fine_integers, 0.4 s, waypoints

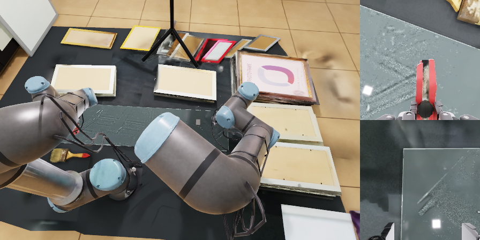R 301 -266 56, 0 9 -100, 3 100 9, 88. L 291 511 39, 0 0 -100, -34 94 0, 24. Camera -142 -40 940, 46 0 -89, 4 -100 2
30114,-26571,5563,482,31368,1434,8760,29086,51078,3859,-5384,30923,-5,2383

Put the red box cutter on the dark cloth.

30121,-26573,5568,494,31368,1434,8756,17225,59856,6681,-6892,30618,2,37
